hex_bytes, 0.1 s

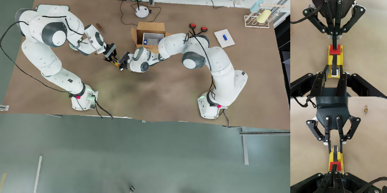R -205 1166 602, -60 69 41, 57 1 82, 0. L -260 1171 640, 38 89 -25, -56 1 -83, 30. Camera 1201, 1 97 26, 100 -1 0

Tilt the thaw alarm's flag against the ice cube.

82E8017AF800800800FFD8047FC79F800800800A9A
